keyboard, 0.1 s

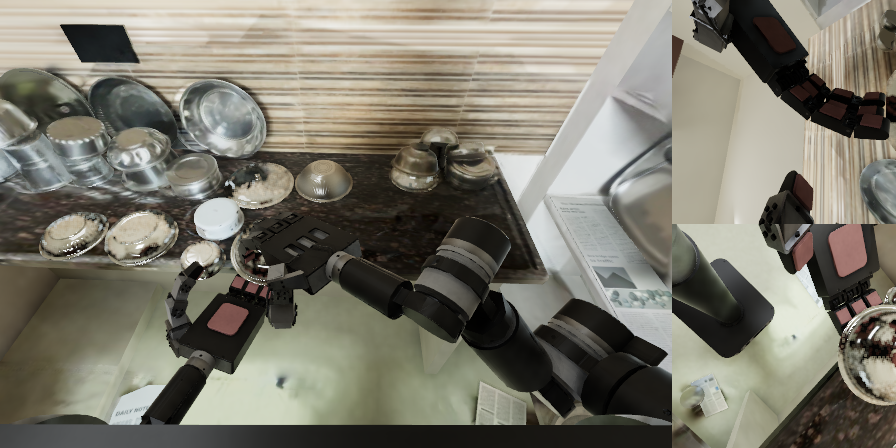R -94 533 283, -84 48 -25, 8 57 82, 117, tips -36 84 168, 72 210 226, 78 232 196, 71 254 167. L -225 501 348, -55 -27 79, -82 1 -57, 117, tips -33 -92 164, 62 -218 210, 53 -244 185, 55 -261 152. Base. Camera 685, 0 75 66, 100 1 0

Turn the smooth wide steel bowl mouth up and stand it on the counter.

R> r1 w1 k1 e2 j2 L> d4 r3 w3 i1 e2 j3 x1
